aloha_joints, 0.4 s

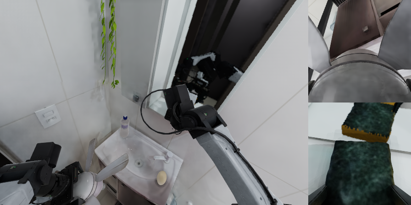R joints 9 79 98 -67 43 37, 328 -293 425, 60 -59 -54, -70 -71 0, 59. L joints -9 83 65 -65 26 -101, 253 118 192, 4 -44 -90, 100 3 3, 93. Camera 48 23 763, 67 -42 -61, -39 -90 19
[-0.156, 1.456, 1.128, -1.128, 0.446, -1.769, 0.95, 0.161, 1.381, 1.710, -1.163, 0.751, 0.641, 0.60]

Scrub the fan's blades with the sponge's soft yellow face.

[-0.156, 1.463, 1.122, -1.104, 0.464, -1.783, 0.76, 0.288, 1.406, 1.890, -1.418, 0.788, 0.692, 0.43]
